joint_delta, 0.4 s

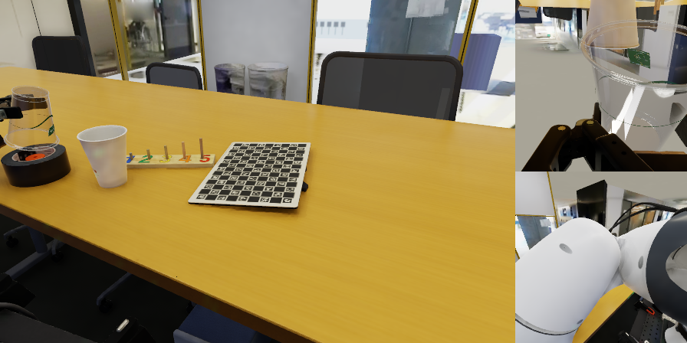R joints 42 57 24 -81 -71 47 149, 444 290 147, 26 -96 6, 96 26 0, 68. Camera -6 -369 332, 83 34 -44, 37 -93 -1

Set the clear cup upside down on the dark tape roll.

R504533493519502508517460
